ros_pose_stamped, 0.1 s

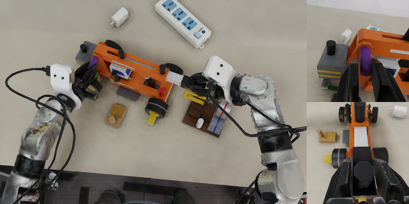R 381 -49 146, 21 82 -53, 97 -24 0, 23. L 396 196 128, 93 -29 -24, -24 -95 22, 14. Camera 60 -6 935, 32 5 -95, 15 -99 0
right_pose: {position: {x: 0.3807, y: -0.0491, z: 0.1460}, orientation: {x: -0.690, y: -0.539, z: -0.382, w: 0.296}}
right_gripper: {position: 0.0230}
left_pose: {position: {x: 0.3964, y: 0.1956, z: 0.1277}, orientation: {x: 0.788, y: -0.031, z: 0.594, w: 0.161}}
left_gripper: {position: 0.0136}

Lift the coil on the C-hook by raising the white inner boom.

right_pose: {position: {x: 0.3809, y: -0.0523, z: 0.1393}, orientation: {x: -0.684, y: -0.536, z: -0.391, w: 0.303}}
right_gripper: {position: 0.0066}
left_pose: {position: {x: 0.3963, y: 0.1956, z: 0.1279}, orientation: {x: 0.788, y: -0.031, z: 0.594, w: 0.161}}
left_gripper: {position: 0.0000}
